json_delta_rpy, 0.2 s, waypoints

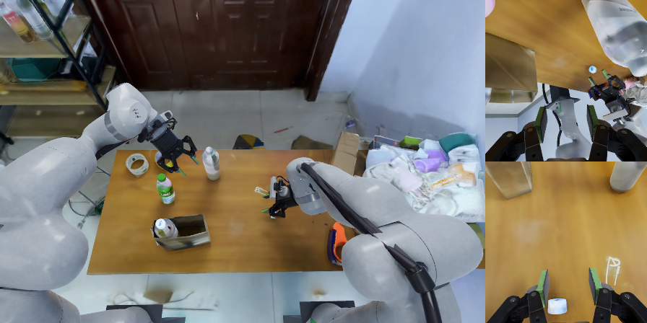R 430 -139 77, 7 67 -74, 99 -10 0, 57. L 502 143 262, -36 -52 -77, 67 -72 17, 57. Camera 64 -24 1108, 48 -2 -88, -2 -100 2

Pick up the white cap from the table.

{"right": {"position": {"x": -17.3, "y": -39.5, "z": 3.1}, "rotation": {"roll": 1.4, "pitch": 0.1, "yaw": 0.2}, "grip": 0.64}, "left": {"position": {"x": -5.6, "y": -7.1, "z": 3.8}, "rotation": {"roll": -0.5, "pitch": 1.2, "yaw": 8.1}, "grip": 0.64}}
